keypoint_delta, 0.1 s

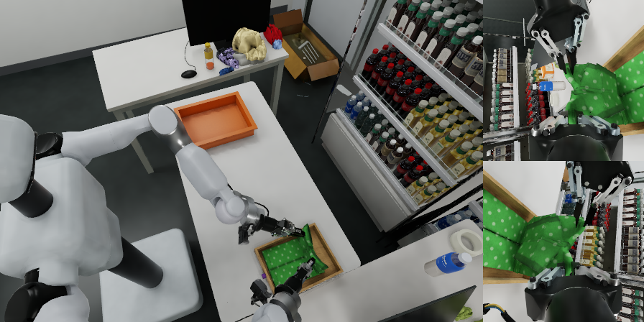R 241 931 212, 63 42 65, 26 -91 33, 12. L 219 921 292, 91 39 -13, -39 92 4, 12. Camera 1131, 0 84 55, 100 0 0

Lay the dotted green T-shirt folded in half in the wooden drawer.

R468522480492498506487520499 L462525479500497496492520499
